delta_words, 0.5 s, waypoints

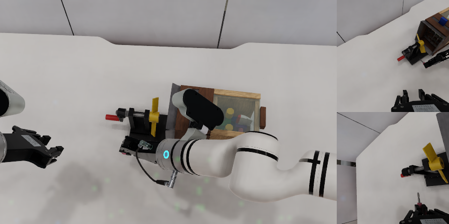R -86 691 268, -63 71 31, 71 69 -13, 8. L -214 600 240, 29 88 37, 79 0 -62, 28. Camera 776, 0 89 46, 100 0 0

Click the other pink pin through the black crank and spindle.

R left 16 away 23 tipaway 0 close 8 L open 1
